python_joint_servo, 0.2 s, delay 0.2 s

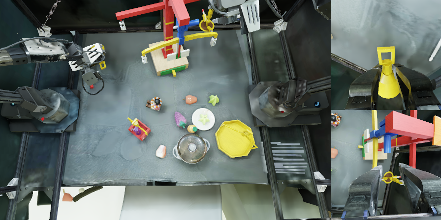R joints -20 -22 -2 -5 74 -43, 136 -140 412, 29 56 -78, 83 26 50, 27. L joints 39 -22 58 13 28 98, 202 269 94, 35 -28 -89, -28 88 -39, 14. Camera -257 -3 828, 29 0 -96, -2 -100 0
right.servo_j([-0.349, -0.379, -0.032, -0.087, 1.291, -0.753])
right.gripper.move(0.027)
left.servo_j([0.684, -0.391, 1.014, 0.232, 0.491, 1.704])
left.gripper.move(0.014)

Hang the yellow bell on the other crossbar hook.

right.gripper.move(0.028)
left.servo_j([0.718, -0.465, 1.036, -0.269, 0.430, 1.919])
left.gripper.move(0.000)
